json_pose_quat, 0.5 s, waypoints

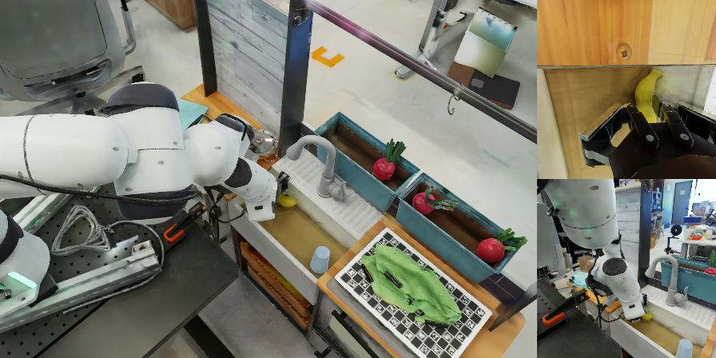R 616 -104 -72, 46 6 -89, 88 7 46, 30. Camera 145 -595 1044, 36 42 -83, 75 -66 -1
{"arm": {"position": [0.616, -0.104, -0.072], "rotation": [0.154, 0.658, 0.714, 0.181], "gripper": 0.030}}

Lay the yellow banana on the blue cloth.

{"arm": {"position": [0.603, -0.102, -0.053], "rotation": [0.144, 0.655, 0.719, 0.181], "gripper": 0.000}}
